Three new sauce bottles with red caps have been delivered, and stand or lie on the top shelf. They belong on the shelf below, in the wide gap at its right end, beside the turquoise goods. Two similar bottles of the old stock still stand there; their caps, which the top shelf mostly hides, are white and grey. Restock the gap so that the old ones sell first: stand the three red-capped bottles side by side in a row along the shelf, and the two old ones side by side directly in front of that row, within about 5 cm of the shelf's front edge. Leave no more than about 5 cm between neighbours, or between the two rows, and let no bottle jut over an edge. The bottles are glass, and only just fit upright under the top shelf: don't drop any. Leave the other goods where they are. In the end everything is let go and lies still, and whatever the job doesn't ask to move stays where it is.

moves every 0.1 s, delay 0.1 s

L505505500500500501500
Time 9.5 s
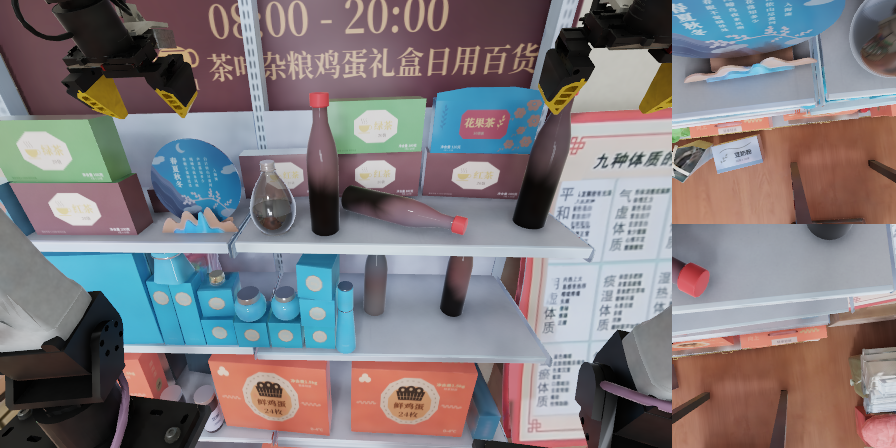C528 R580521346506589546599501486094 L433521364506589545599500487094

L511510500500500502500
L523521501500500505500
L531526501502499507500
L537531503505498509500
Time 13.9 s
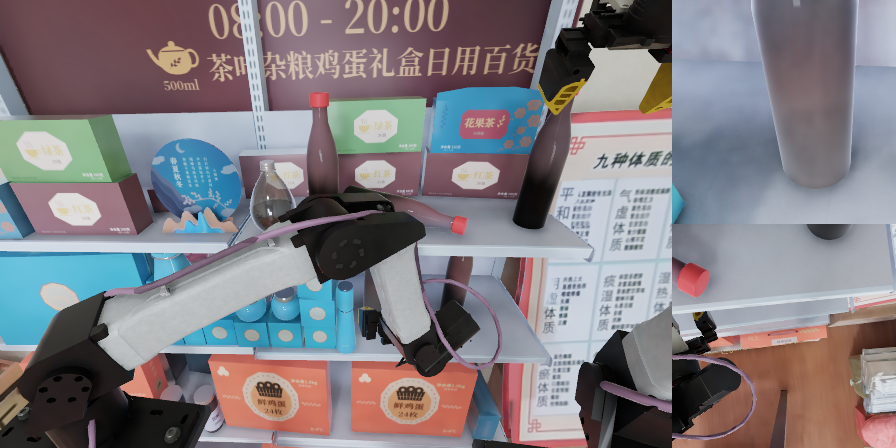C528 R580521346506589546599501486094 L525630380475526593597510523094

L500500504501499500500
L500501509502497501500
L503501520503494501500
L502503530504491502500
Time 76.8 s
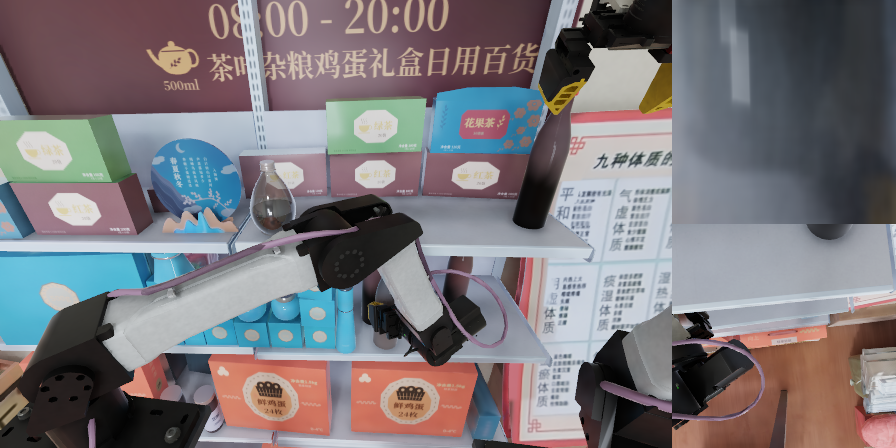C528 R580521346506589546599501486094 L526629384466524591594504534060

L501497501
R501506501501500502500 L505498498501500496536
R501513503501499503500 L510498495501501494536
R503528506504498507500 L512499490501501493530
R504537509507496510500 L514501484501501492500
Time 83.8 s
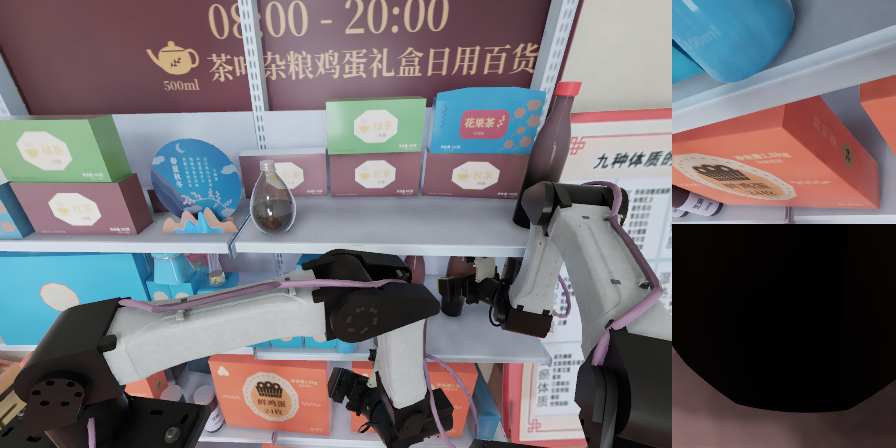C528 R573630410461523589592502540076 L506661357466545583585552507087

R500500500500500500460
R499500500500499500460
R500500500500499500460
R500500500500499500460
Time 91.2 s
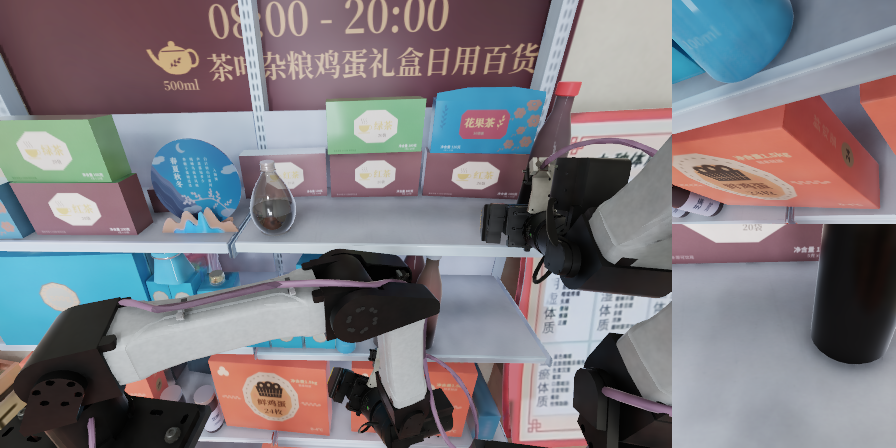C528 R581565366530527591595495470094 L506661357466545583585552507086

R525472504509517497500
R520476503508512498500
R517478503508509498500
R514478504508507498500
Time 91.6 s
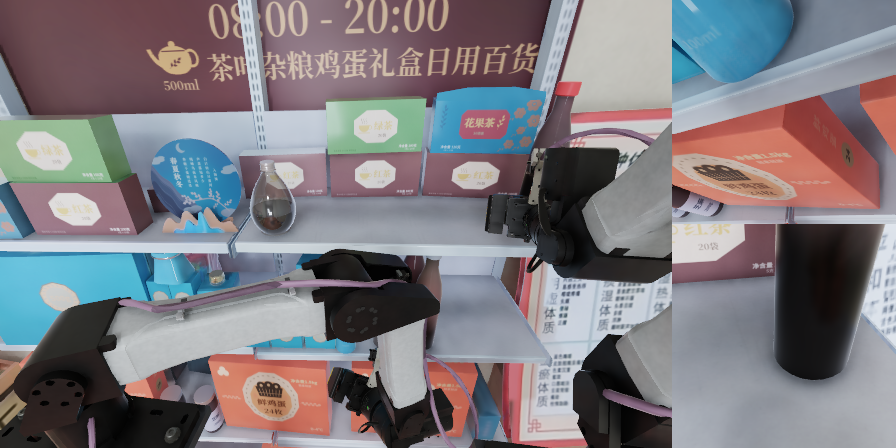C528 R584564366539527588592494461094 L506661357466545583585552507086

R513477505508507498500
R513477505508506498500
R511480504508505498500
R507485502506503499500
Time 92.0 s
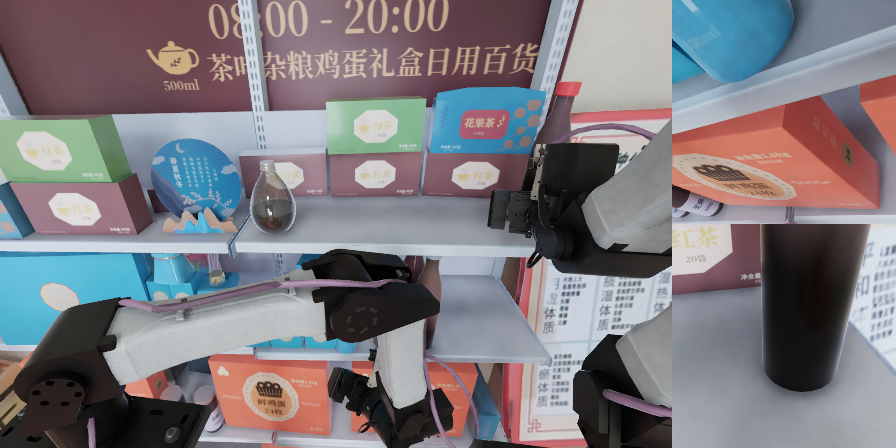C528 R586561367542524588591494458094 L506661357466545583585552507086

R505490501504502499500
R503494501503501500500
R502496501
hold
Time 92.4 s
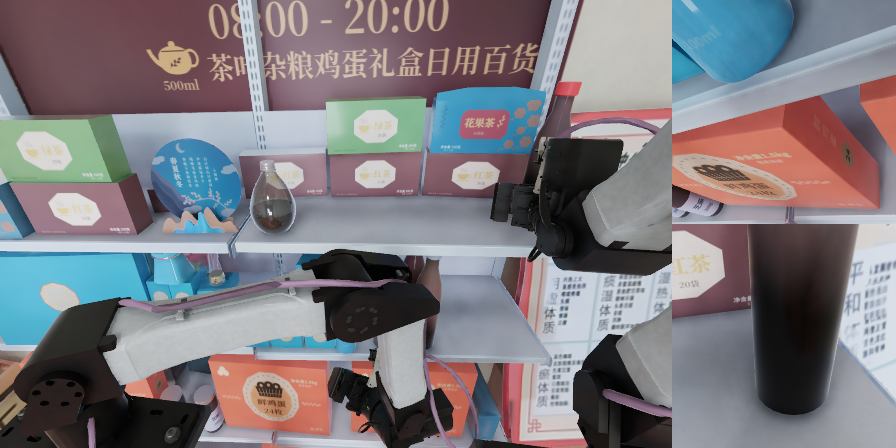C528 R587558368544520588590496456094 L506661357466545583585552507086

hold
hold
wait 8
R503501506499501501500
R507500512499503502500
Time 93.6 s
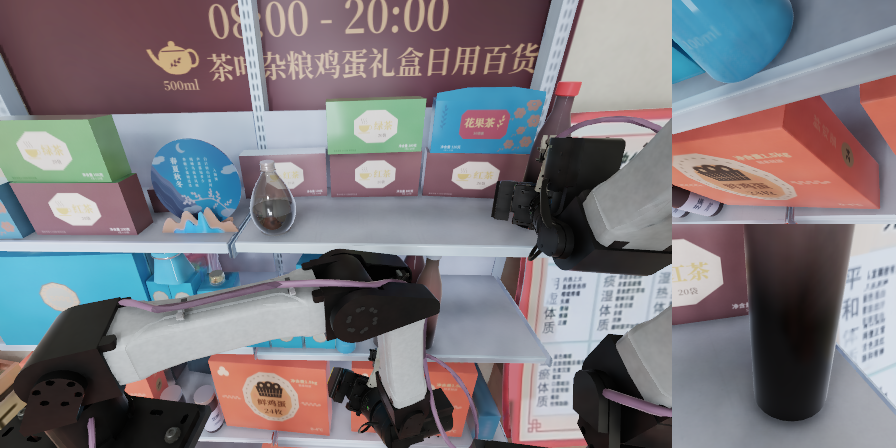C528 R587558368544519588590496456094 L506661357466545583585552507086

R515497526499504503500
R520497535499505504500
R524499540499505504500
R524502542498503503500
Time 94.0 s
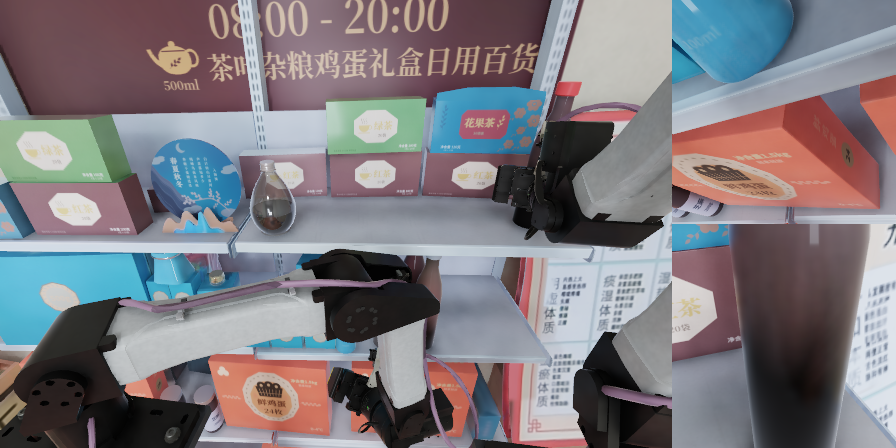C528 R593553380547517587588500452094 L506661357466545583585552507086

R522507535497502502500
R519509530496500501500
R513510521496500501500
R509510517496500501500
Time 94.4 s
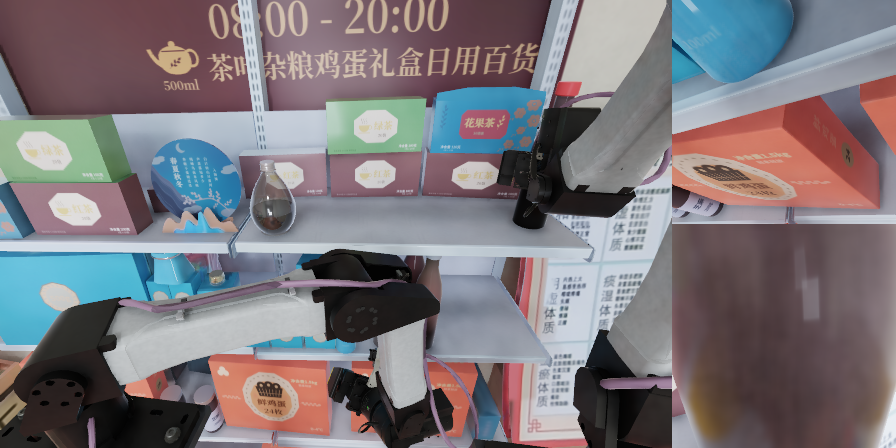C528 R601552391550517585586501449094 L506661357466545583585552507086

R504510510496499501500
R501511504496499501500
R500511500496499501480
R499511500496499501480
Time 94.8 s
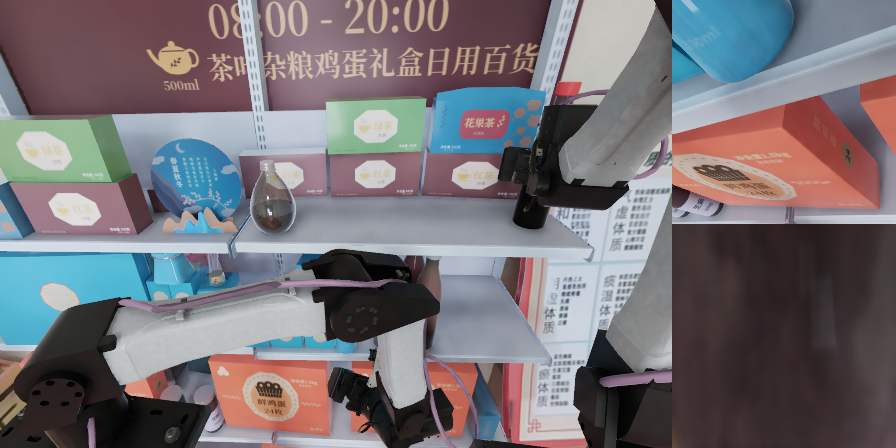C528 R602552394550517585586501450085 L506661357466545583585552507086

R499511500496500501489
R499511499496500501500
R499510499497500500500
R499506500
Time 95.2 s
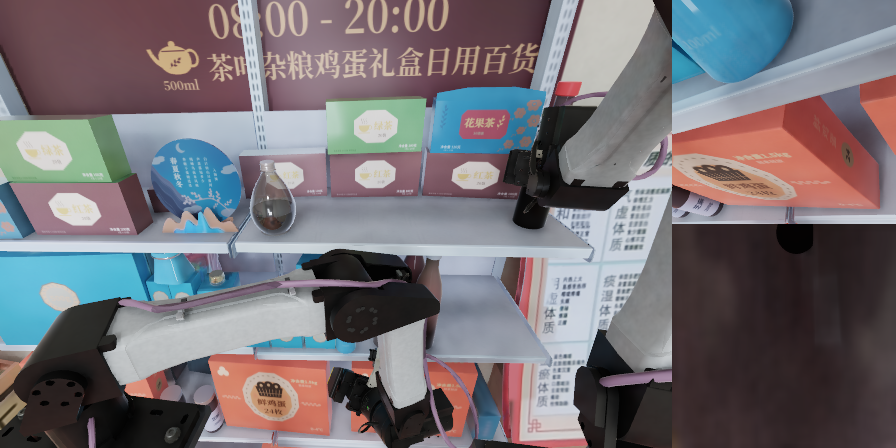C528 R602554393549519585586501450074 L506661357466545583585552507086

R499504500499500500460
R499502500499500500460
R500500499500500500460
R500500499500500500460
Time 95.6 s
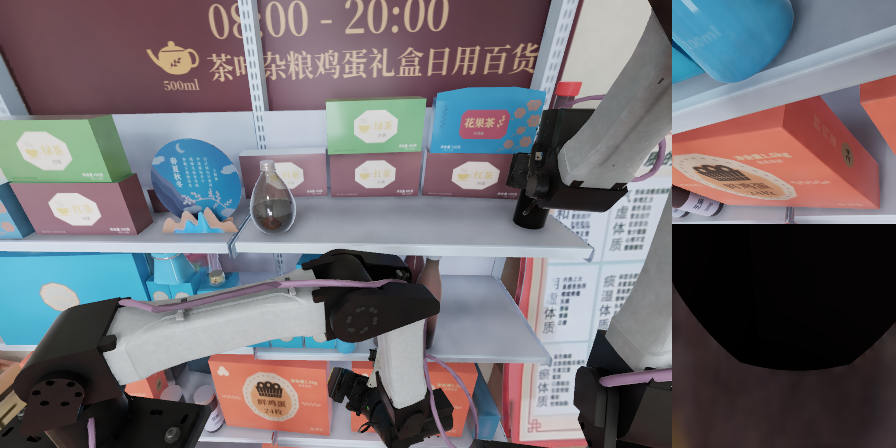C528 R601555394549520585587501450059 L506661357466545583585552507086

R499500499500500500460
R501480502507500497490
R502459504514500495490
R501459504514500495490
R501460504514500496490
R502460504514500496490
R502460504514500496490
R501460504514500496490
R501460504514500495490
R502461504514500496490
R502461504513500496490
R501462504513500496490
R501463504513500496490
R501463504513500496490
R501464504513500496490
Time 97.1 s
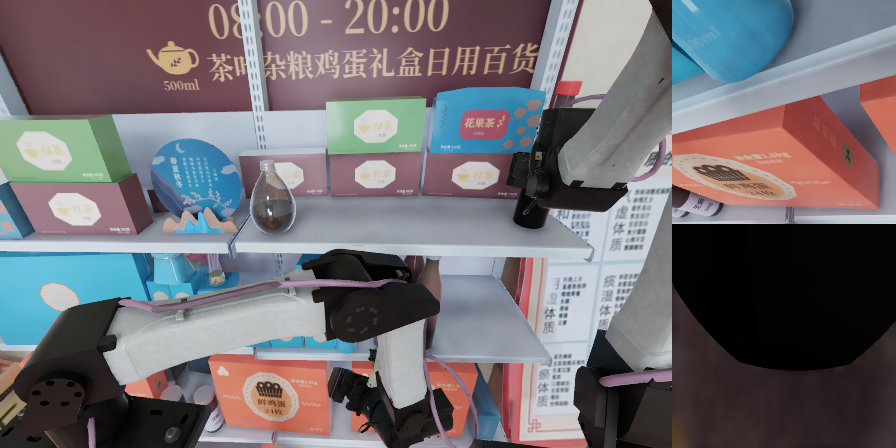C528 R601553394549518585587501450059 L506661357466545583585552507086

R501469504511500496490
R501479502508500497490
R501491501504500499490
hold
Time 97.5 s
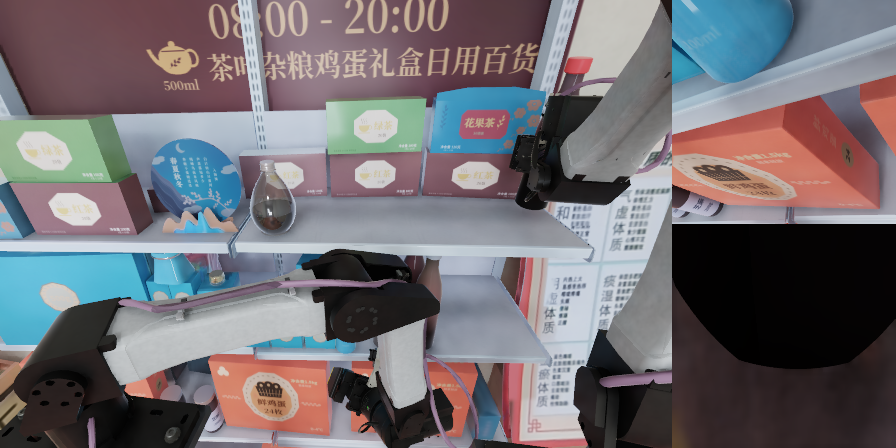C528 R602544395549507587587504451059 L506661357466545583585552507086

R500506500
R500507500
R500507500
R499504494497500498490
R498501488496499496490
R496500475492497492490
R495501463488496488490
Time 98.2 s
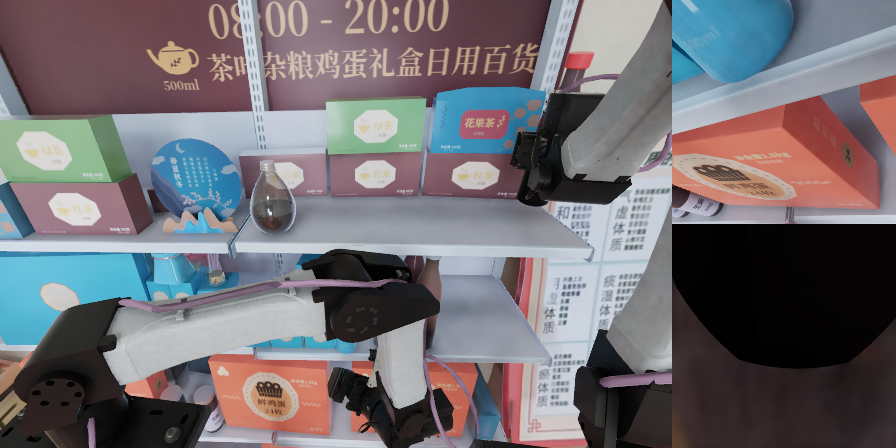C528 R601542393548505587587501451059 L506661357466545583585552507086

R493507450483494484490
R491515444480493481490
R489528441477491479490
R487538442475489479490
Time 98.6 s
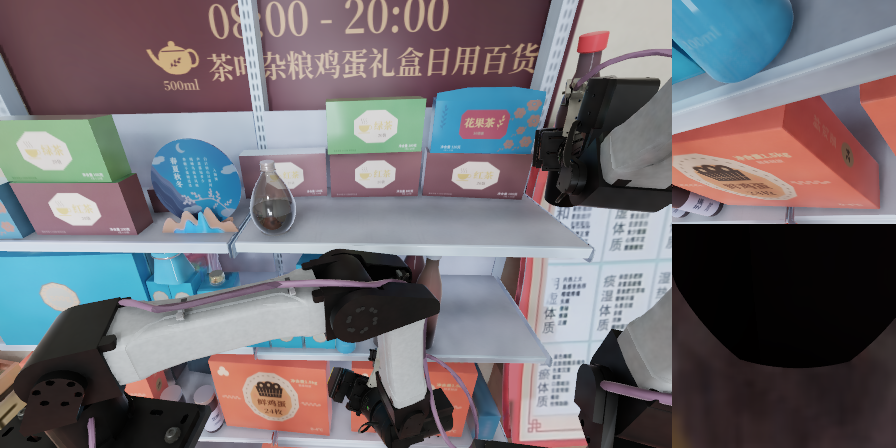C528 R601537375547503588587480455059 L506661357466545583585552507086

R486555447474486482490
R484568451474483485490
R481581464475479492490
R477588475476475499490
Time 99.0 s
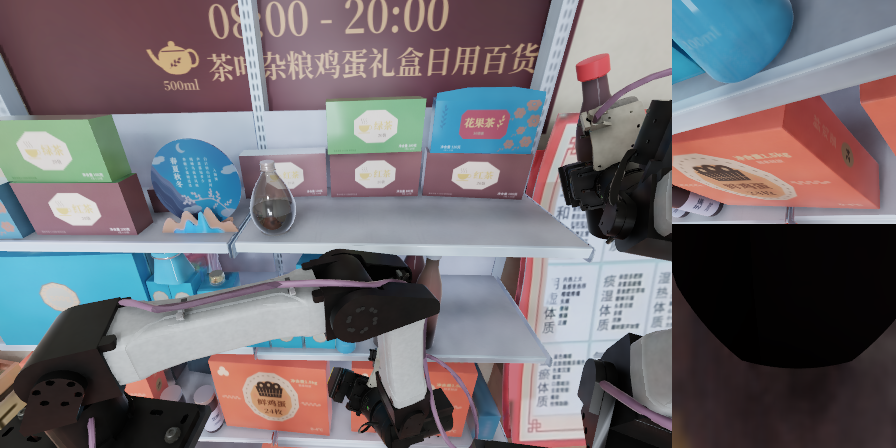C528 R601548357540511591584456468059 L506661357466545583585552507086

R471585488480471506490
R467577494485469510490
R463566496491469512490
R461557495495469512490
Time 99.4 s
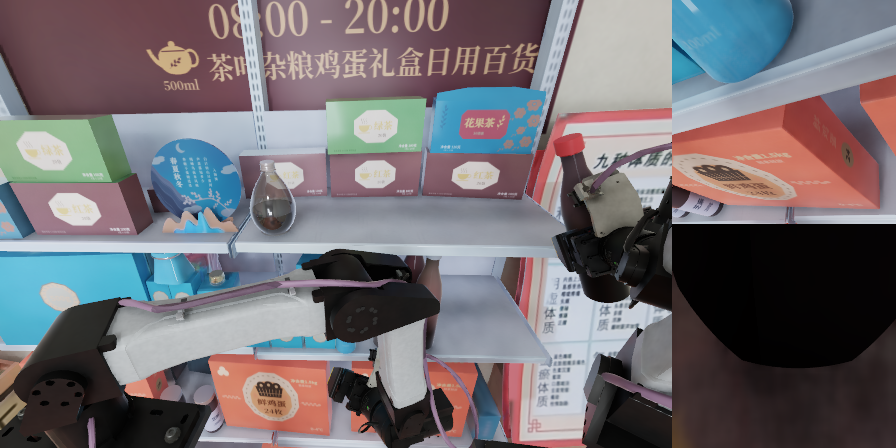C528 R597572354518531593592460495059 L506661357466545583585552507086

R459552493497470513490
R457550492498471514490
R456548492499471516490
R456546492501471516490
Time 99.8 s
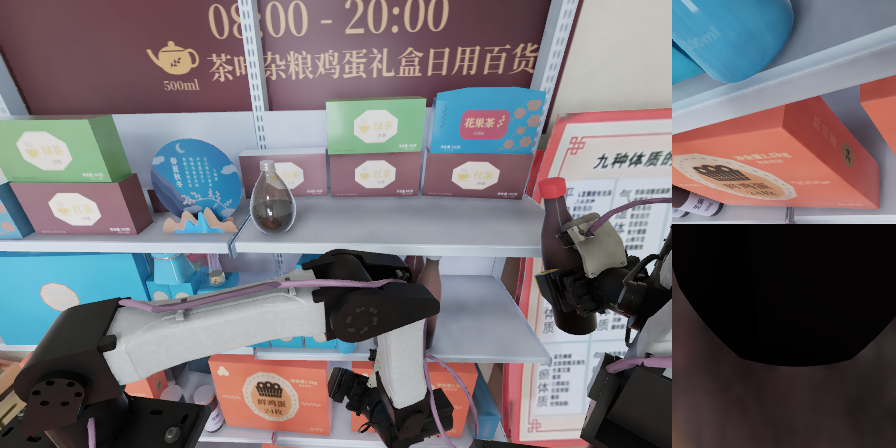C528 R591588353494536593594470517059 L506661357466545583585552507086

R456545493502472517490
R453547491502473518490
R450549491502473519490
R448551491502473520490
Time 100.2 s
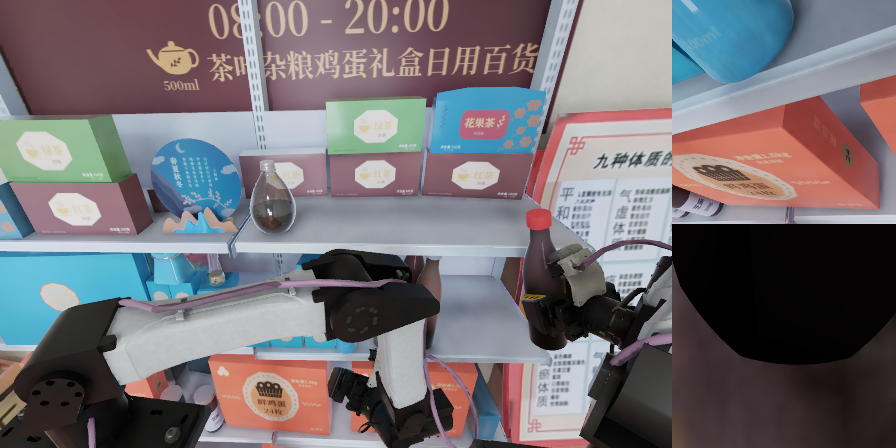C528 R587601356475531592591474534059 L506661357466545583585552507086

R448549490502474520490
R447547489501474520490
R447540485500476520490
R449536482499479520490
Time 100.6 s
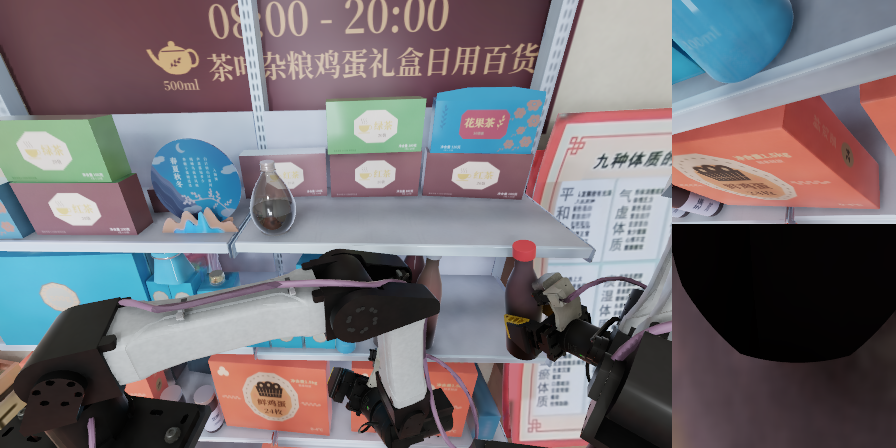C528 R583615361459524588584474547059 L506661357466545583585552507086

R452529478496482520490
R454524476496484519490
R459514475495487517490
R461510474495488516490
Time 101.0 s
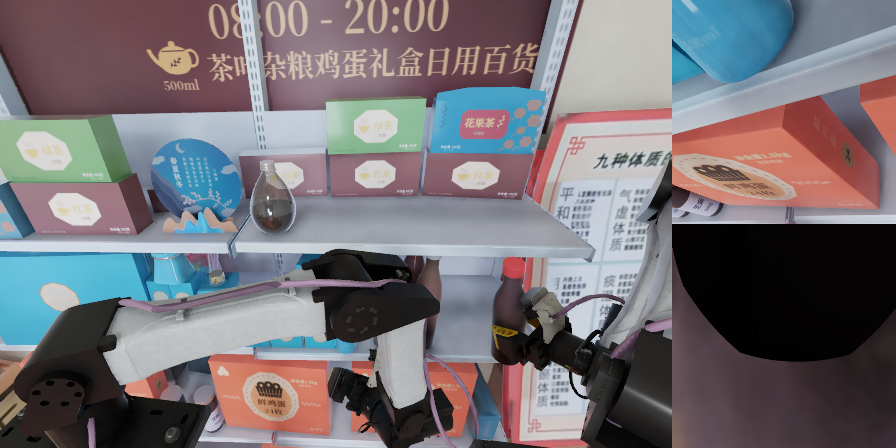C528 R580622362451521585581475553059 L506661357466545583585552507086

R463507473494490516490
R463507473494490516490
R463507472493490516490
R463507472493490516490
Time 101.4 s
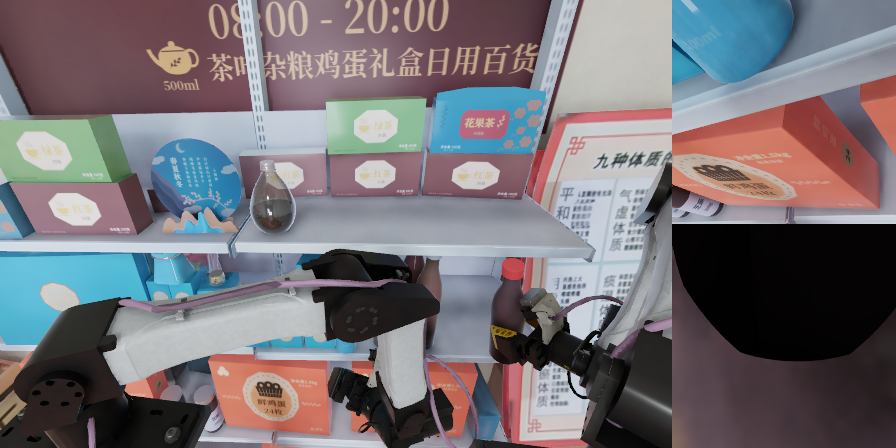C528 R579622362450520584580475554059 L506661357466545583585552507086

R466507475493491515490
R473506480494492514490
R483503488496495510490
R491501493497497507490
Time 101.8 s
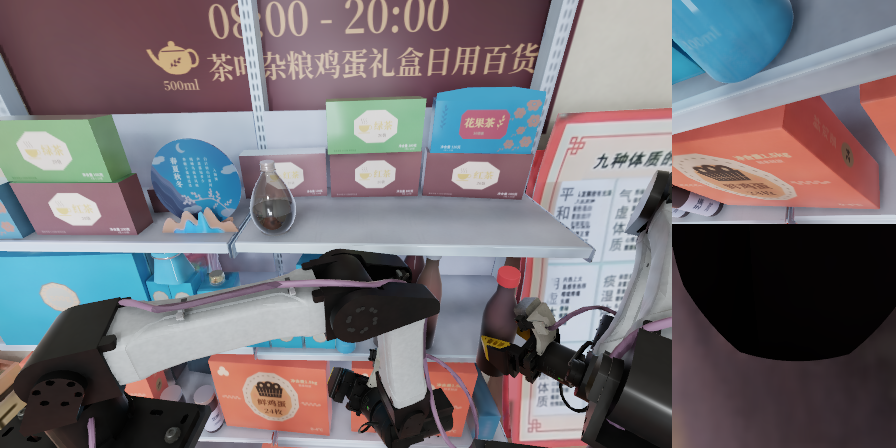C528 R572623357443518580579484560059 L506661357466545583585552507086

R495501496497499505490
R497502496497499505490
R498502497497500504490
R499502498497500503490
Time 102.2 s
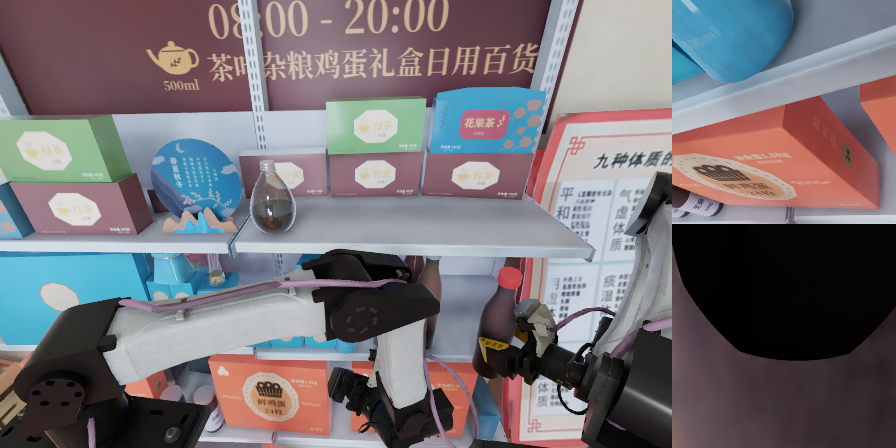C528 R571623356441517579578487561059 L506661357466545583585552507086

hold
hold
hold
R501499501
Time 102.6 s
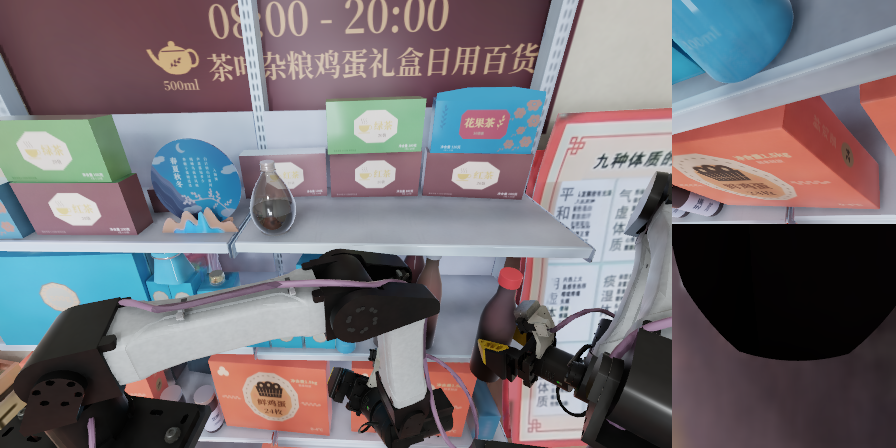C528 R570623355441517579578490561059 L506661357466545583585552507086

R501499501
R501498501
R507502512499503497490
R513506522498505495490
R516505535500504494490
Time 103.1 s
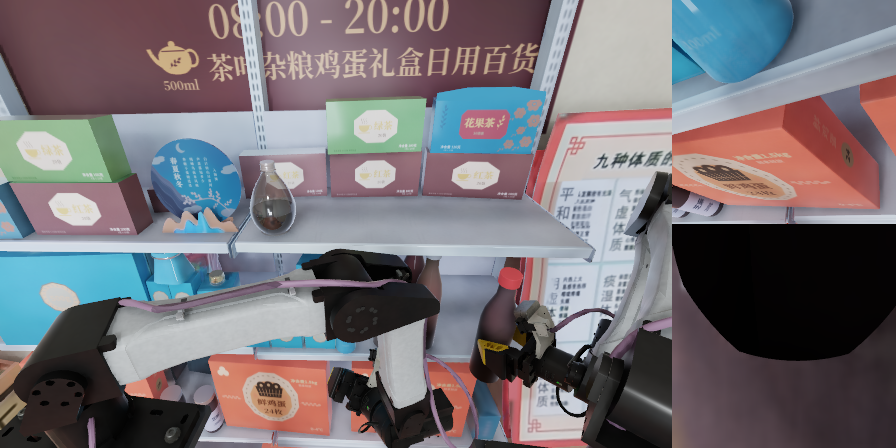C528 R570624356440518578578491562059 L506661357466545583585552507086

R516503543502503492490
R514502541504501493490
R511502535505501493490
R509508521504501495490
